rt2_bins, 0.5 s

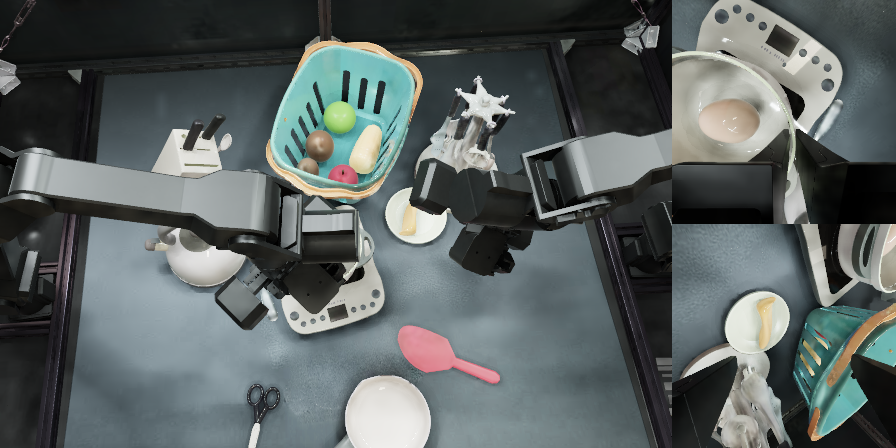R 59 -142 128, 39 42 -82, 19 83 52, 85. L -14 72 99, 8 -10 -99, -67 73 -13, 2. Camera -251 23 823, 39 -2 -92, -7 -100 -1

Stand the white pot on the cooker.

0 128 128 128 128 128 128 0 127 127 117 128 128 126 173
